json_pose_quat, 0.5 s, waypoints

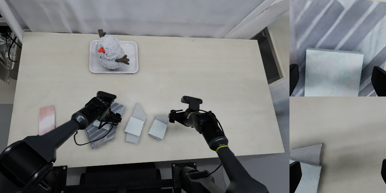R 255 -277 118, 17 -2 -99, -17 -99 -1, 98. L 267 82 59, 0 -2 -100, -32 -95 1, 93. Camera 154 -1 871, 25 -13 -96, -1 -99 13
{"right": {"position": [0.255, -0.277, 0.118], "rotation": [0.002, 0.993, -0.084, 0.086], "gripper": 0.098}, "left": {"position": [0.267, 0.082, 0.059], "rotation": [0.007, 0.987, -0.163, 0.003], "gripper": 0.093}}

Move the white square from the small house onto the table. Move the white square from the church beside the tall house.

{"right": {"position": [0.206, -0.188, 0.084], "rotation": [0.006, 0.979, -0.196, 0.054], "gripper": 0.099}, "left": {"position": [0.257, 0.088, 0.101], "rotation": [0.040, 0.966, -0.161, 0.197], "gripper": 0.099}}
